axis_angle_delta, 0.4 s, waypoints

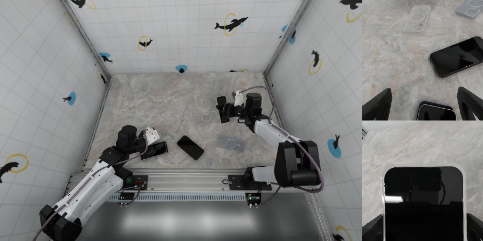R 372 -198 140, 67 55 -50, 38 -83 -40, 75. L 188 132 138, 49 -70 -53, -86 -48 -17, 65. Camera -120 2 852, 49 3 -87, 0 -100 -4

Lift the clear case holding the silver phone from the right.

right position: -5.0 5.0 6.9; rotation: 0.25 -0.72 0.64 24.6; gripper: 3.4
left position: 0.5 -2.4 5.2; rotation: -0.92 -0.37 -0.17 21.4; gripper: 6.6
